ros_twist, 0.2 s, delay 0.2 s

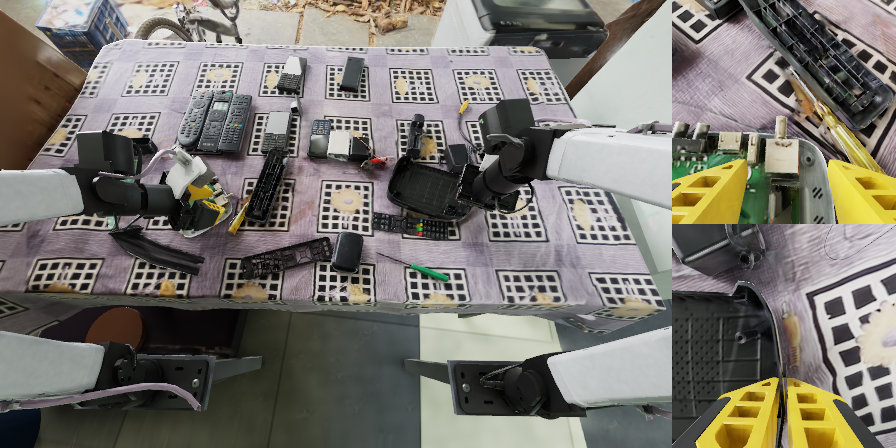R 348 -293 37, 26 -13 -96, -36 -93 3, 3. L 334 257 34, 39 -56 -73, -78 -63 6, 52. Camera 54 -5 542, 42 0 -91, 2 -100 0

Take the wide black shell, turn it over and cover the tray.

right_twist: {linear: {x: 0.002, y: 0.026, z: 0.058}, angular: {x: 0.00, y: 0.05, z: 0.10}}
right_gripper: {position: 0.000}
left_twist: {linear: {x: -0.030, y: -0.083, z: 0.055}, angular: {x: 0.17, y: -0.63, z: -0.21}}
left_gripper: {position: 0.052}
